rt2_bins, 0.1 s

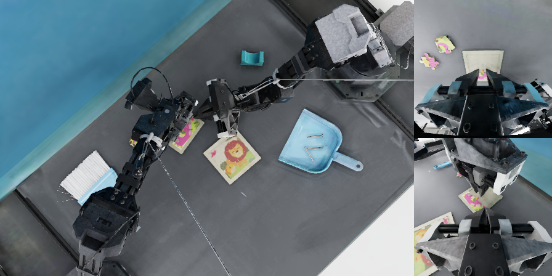R 189 -42 16, 43 73 -52, 86 -50 1, 0. L 204 18 25, 0 -2 -100, 22 -97 2, 17. Camera -37 123 1396, 12 -10 -99, -67 -74 0

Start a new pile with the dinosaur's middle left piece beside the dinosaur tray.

0 128 128 128 128 128 128 255 128 128 127 128 128 128 196
